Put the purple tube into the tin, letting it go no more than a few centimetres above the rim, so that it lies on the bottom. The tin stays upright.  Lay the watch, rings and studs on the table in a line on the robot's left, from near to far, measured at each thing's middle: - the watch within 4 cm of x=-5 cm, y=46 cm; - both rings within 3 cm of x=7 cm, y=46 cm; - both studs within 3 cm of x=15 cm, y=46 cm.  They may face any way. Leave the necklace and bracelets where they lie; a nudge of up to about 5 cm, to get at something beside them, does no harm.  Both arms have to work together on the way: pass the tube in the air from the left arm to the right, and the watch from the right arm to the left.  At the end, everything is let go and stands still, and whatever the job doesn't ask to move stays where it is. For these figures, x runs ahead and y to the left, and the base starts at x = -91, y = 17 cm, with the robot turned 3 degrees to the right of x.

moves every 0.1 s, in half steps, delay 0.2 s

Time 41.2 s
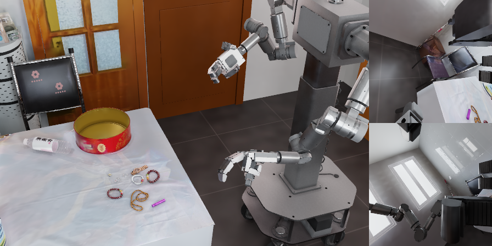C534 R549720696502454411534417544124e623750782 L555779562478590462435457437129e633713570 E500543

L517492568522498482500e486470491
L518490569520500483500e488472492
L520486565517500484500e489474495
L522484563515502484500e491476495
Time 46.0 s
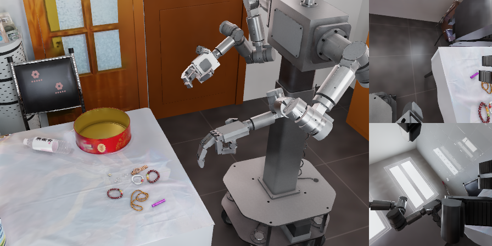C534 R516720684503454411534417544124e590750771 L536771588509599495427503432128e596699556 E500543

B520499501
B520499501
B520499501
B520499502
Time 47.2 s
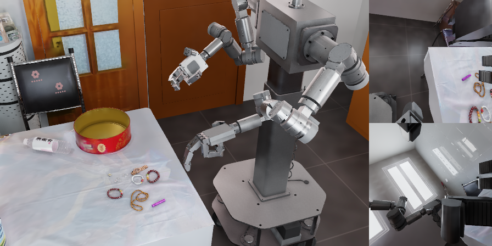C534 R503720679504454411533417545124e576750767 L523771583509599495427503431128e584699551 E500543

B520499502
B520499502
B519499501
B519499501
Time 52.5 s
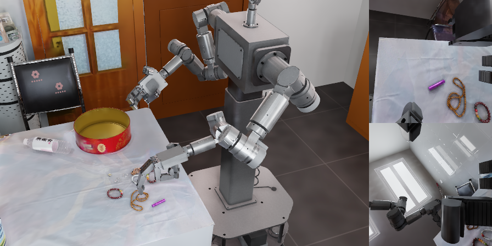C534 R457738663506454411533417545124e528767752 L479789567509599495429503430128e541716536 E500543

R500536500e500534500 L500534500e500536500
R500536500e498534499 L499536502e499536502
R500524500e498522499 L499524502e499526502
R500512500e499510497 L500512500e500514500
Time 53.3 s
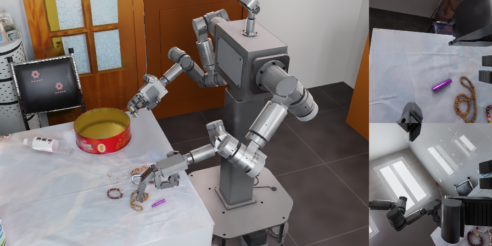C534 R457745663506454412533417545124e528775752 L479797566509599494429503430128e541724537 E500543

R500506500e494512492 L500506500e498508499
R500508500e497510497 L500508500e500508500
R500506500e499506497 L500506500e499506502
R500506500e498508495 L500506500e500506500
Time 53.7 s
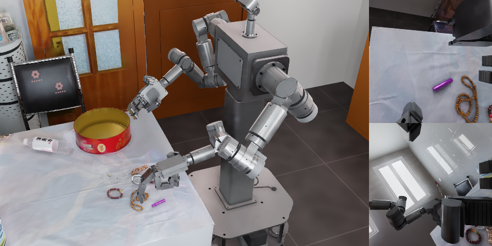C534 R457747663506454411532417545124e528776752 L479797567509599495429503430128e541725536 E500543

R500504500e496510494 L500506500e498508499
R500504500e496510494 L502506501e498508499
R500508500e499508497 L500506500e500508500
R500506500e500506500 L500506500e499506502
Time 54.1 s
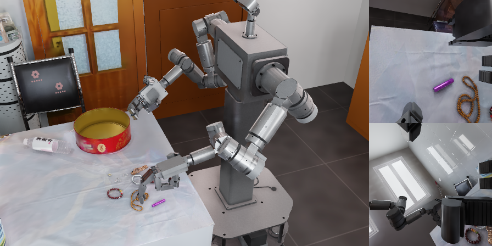C534 R457748663505454411532417545124e528777752 L479799567509599495429503430128e541726537 E500543

R500506500e497506497 L500506500e499506502
R500506500e498508495 L500506500e499508502
R499506502e496510494 L500506500e498508499
R499506502e496512494 L500506500e497508501
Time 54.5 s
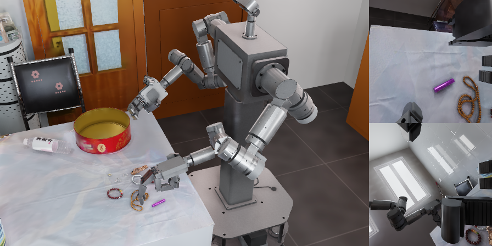C534 R457748663506454412533417545124e528778752 L479799567509599494429503430128e541727537 E500543

R500510500e499508497 L498508499e499508502
Re499504497 L500504500e499504502
Re497502497 Le499504502
Re497502497 Le500504500
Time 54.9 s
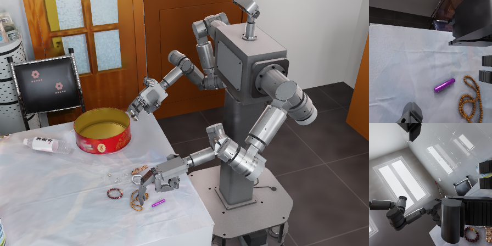C534 R457749663506454411533417545124e528779752 L479800567509599494429503430128e541728536 E500543

Re498502495 Le500502500
Re498502495 Le499502502
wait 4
L494508498500500500460
L489516496500500500460
L480530491500500500496
L473540486500500500489
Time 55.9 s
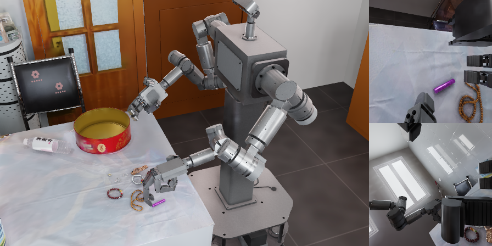C534 R457750663506454411533417545124e528779752 L477803565509599494429502430082e541729537 E500543

L481542489
L491536497e494510517
L496528499e490504518
L498516499
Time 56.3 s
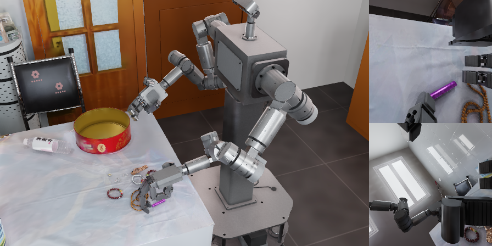C534 R457750663506454411532417545124e528779752 L474811564509599495429503430071e541732539 E500543

L500508500
hold
hold
hold
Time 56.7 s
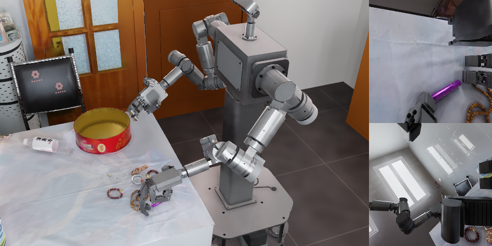C534 R457750663506454411532417545124e528779752 L474812563509599494429502430071e540732540 E500543

hold
L500502500
L500504500
L500506500
L500506500
L500500500
L500500500
hold
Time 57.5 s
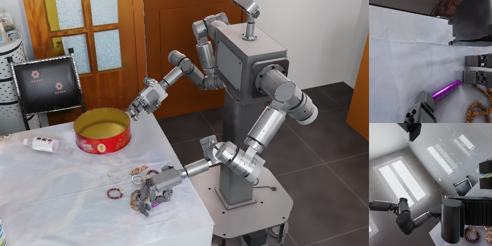C534 R457750663506454411532417545124e528779752 L474812564509599494429502430072e540733540 E500543

hold
L500504500500500500477
L500506500500500500477
L500504500
L500502500500500500506
L500502500500500500505
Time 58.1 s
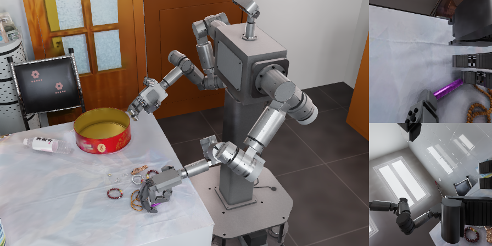C534 R457750663506454411532417545124e528779752 L473812563508599494429502430054e540732540 E500543

L500502500500500500505
L500472500500500500505
L500442500500500500506
L498460499500500500506
L499490497500500500505
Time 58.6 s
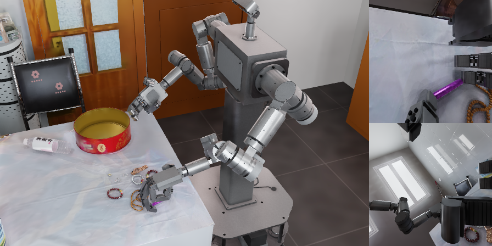C534 R457750663506454411532417545124e528779752 L474806564509599495429503430054e540730539 E500543

L501500498500500500505
L500502500500500500505
L500502500500500500505
L500502500500500500505
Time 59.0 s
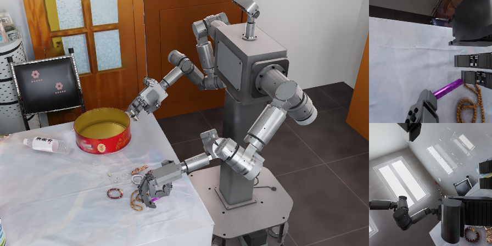C534 R457750663506454411532417545124e528779752 L474805564509599495429503430054e539727538 E500543

L499486502501500503505
L499470502501500503505
L497448520513506507505
L495430538523512512505
L491428554535518521505
L490426569544524526505
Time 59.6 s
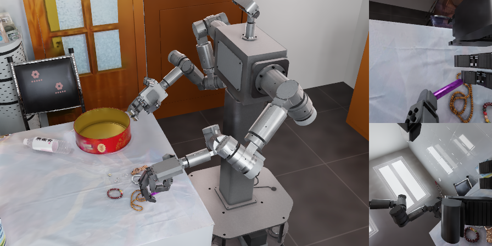C534 R457750663506454411532417545124e528779752 L473793571501600508424506435054e541722533 E500543

L491428573544524526506
L491430573546524527506
L491432573546524527505
L490432575546526527505
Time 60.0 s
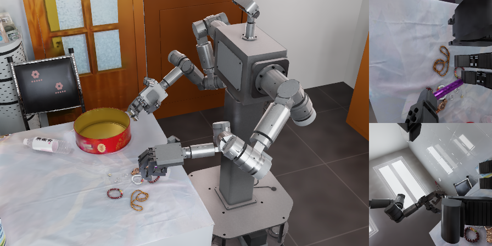C534 R457750663506454411532417545124e528779752 L471777587486589543412509453054e546720527 E500543

L492432576545526529505
L492432576543524528505
R503502492500500500460e492500499 L490436577544524526505
R505504485500500500460e493500495 L490438577542522525505
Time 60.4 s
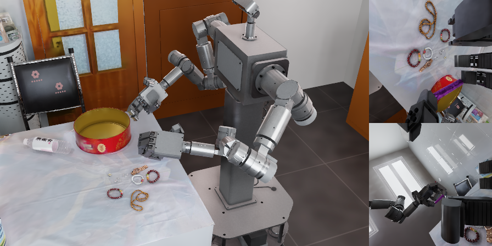C534 R457749663506454411532417545099e528779752 L469762603481565574404503473054e547724528 E500543

R511510470502500501465 L487454578531516520506e465522551
R515514457500500500460 L481468583522512514506e456514565
R517514451500500500515 L482482564510506508505
R517514451 L486496544502502501505
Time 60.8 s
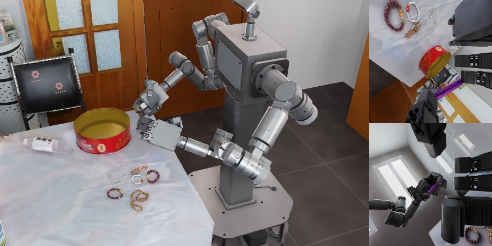C534 R460751655506454411533417545036e529778749 L465752620484545588401494485054e543729535 E500543

R518514449 L495500521501502498505
R518514449 L499500504500500500505e487486512
R519512452 L500502500500500500505e487484512
R519512454 L499500502500500500506
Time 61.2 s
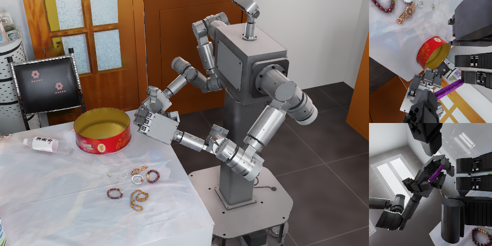C534 R463754646506455411533417545037e532777743 L464752624484544588401495485054e539730540 E500543

R512510466e523492472 L500500500500500500506
R507506479e520494480 L500500500500500500506
R503504491 L498502499500500500505
L500502500500500500505
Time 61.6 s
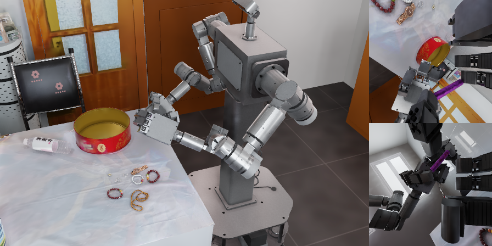C534 R466756638506454411533417545037e535775739 L464752624484544588401494485054e538728541 E500543

L500502500500500500505
L500500500500500500505
L500500500500500500505
L500502500500500500505
R499498491501500498500 L500502500500500500505
R498496480499500496500 L500500500500500500506
R496490464500500494500 L500500500500500500506
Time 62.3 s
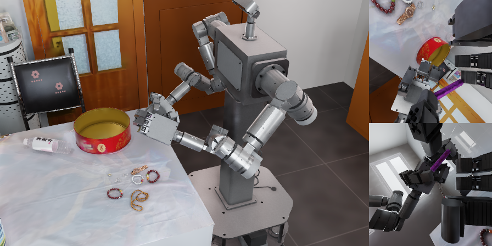C534 R466756638505455411532416545037e536774736 L464752624484544588401495485053e538728541 E500543

R494486451501498492500 L500502500500500500506
R495482454500498494500 L500502500500500500505
R500482460 L500500500500500500505
R501486468e466490482 L500500500500500500505
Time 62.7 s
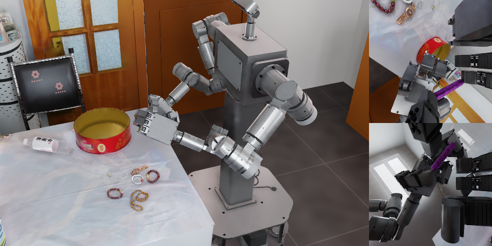C534 R465753628504455411527415545037e532771729 L464752624484544588401495485053e538728541 E500543

R500488477e461494490 L500502500500500500506
R499494485502500501467 L500502500500500500506
R500496494500500500467 L500500500500500500506
R501498498500500500506 L500500500500500500506
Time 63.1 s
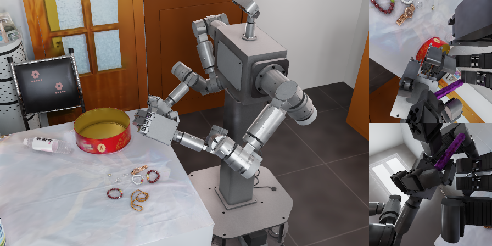C534 R465751624503455411527415544008e529769726 L464752623483544588401494484053e538728541 E500543

R500502500500500500506e486502504
R500500500500500500505e485504505 L500502500500500500505
R500500500500498500506 L500502500500500500506
R500502500500500500507 L500500500500500500505
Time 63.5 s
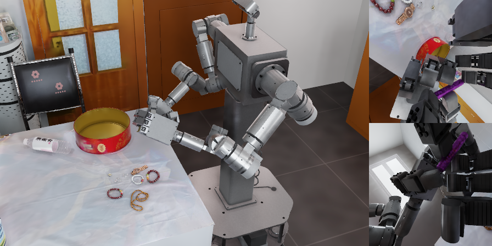C534 R465751624503455411527415544006e528769725 L464752623484544588401494485053e538728541 E500543

R501502498500500500507
R500500500500500500506
R500500500500500500505
R500502500500500500505
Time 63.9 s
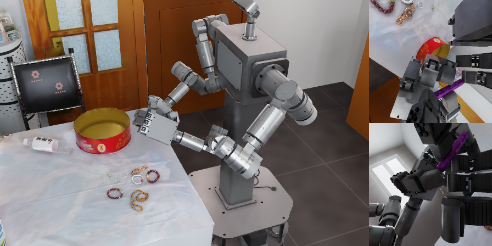C534 R465751624503455411527415544006e527769726 L464752623484544588401494484053e538728541 E500543

R500502500500500500506 L500502500500500500533
R500500500500500500506 L500502500500500500532
R500500500500500500506 L500500500500500500512
R500502500500500500507
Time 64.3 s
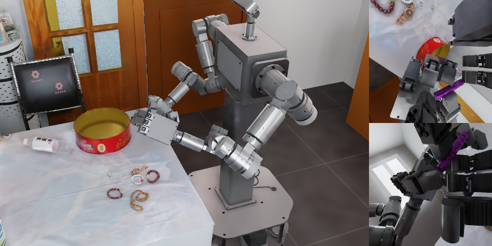C534 R465751623503454411527415545006e527769725 L464752623484544588401494485075e538728541 E500543

R500502500500500500507
R500500500500500500507
R500500500500500500507
R500502500500500500506
R500502500500500500505 L502496488
R499500502500500500506e483504507 L504490476
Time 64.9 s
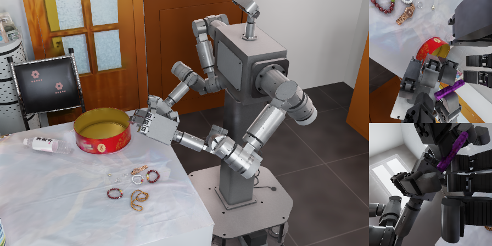C534 R465751623503454411527415545006e526769726 L464752623484544588401495485076e538727539 E500543

R498504516500500500506e483510519 L506482460
R498510529500500500507 L508476448
R485516548510496508506 L513476441499502502472
R475518559518492515500 L514480441497502503472
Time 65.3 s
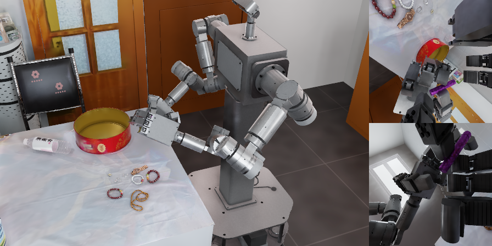C534 R465751626503454411527415545003e523770729 L465748616484544588401495485076e541723534 E500543

R452522564531486526500 L521488440494506506513
R438526561546478538500 L526492439493510508500
R432524559550476539500 L528496440493510508500
R425524561551476541500e396474561 L528494438492510510500
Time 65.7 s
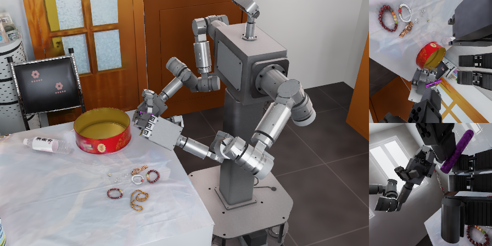C534 R456756639521480404540412527004e512771740 L470745604487546588401490490047e547716524 E500543

R426524559552476544500e406468560 L529496442492510510500e550488456
R425524561552476544500 L530496440492510510500e553490457
R425524562553478542500 L530498439491510507500
R423524562553478542500 L530498439491510507500
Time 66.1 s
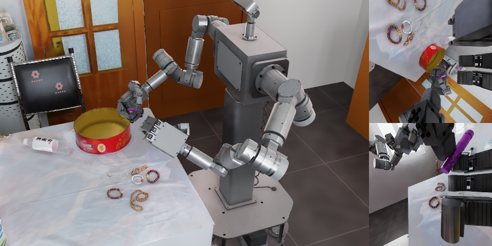C534 R440763653539534414567426502004e489764754 L477743590491550586402482500048e557711515 E500543

R424524560552476544500 L527496442492510510500
R425524561552476544500 L526496445492510510500
R425524562553476542500e455448548 L520498461494506506500e532500482
R427524561551476541500e466454543 L513500475497502503500e527506484
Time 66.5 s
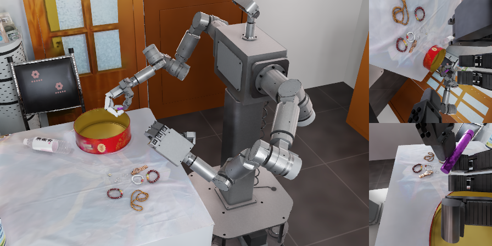C534 R424768665534576445589455492004e475752766 L483742578495554584403477509048e564708511 E500543

R425524561551476541500 L507502487
R427524561551478541500
R436532554544480537500
R443540548539484533500
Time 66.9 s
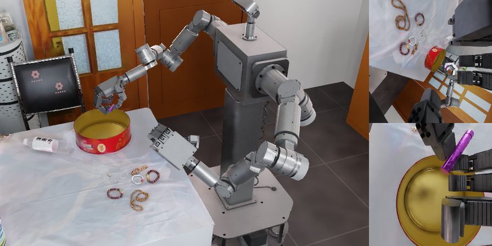C534 R411773676516597479599483497004e470745773 L484742576495555584403476510048e567708509 E500543

R466558530523490519500e514524507
R484570515510496508500e530548498
R493578508
R499582502
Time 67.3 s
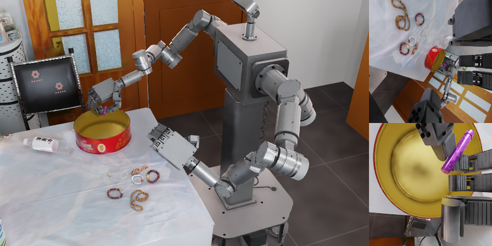C534 R403785683500600500600500504004e471746776 L484742576495555584403476510048e567708509 E500543

R499580504
R497576501
R497554501
R499534502
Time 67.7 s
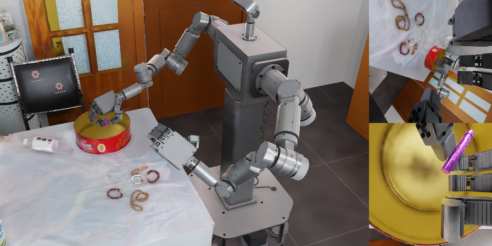C534 R403804683500600500600500504004e478755773 L484742576495555584403476510048e567708509 E500543

R497514503
R495502502
R495498502
R497498503
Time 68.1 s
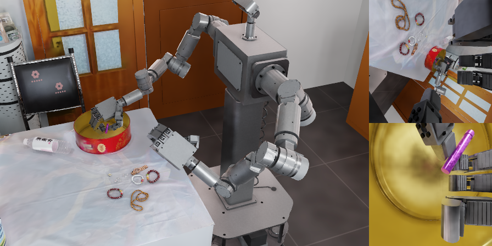C534 R403807683500600500600500504004e480758771 L484742576495555584403476510048e567708509 E500543

R497498503
R497498503
hold
R497500501500500500540
R500500500500500500540
R500500500500500500519
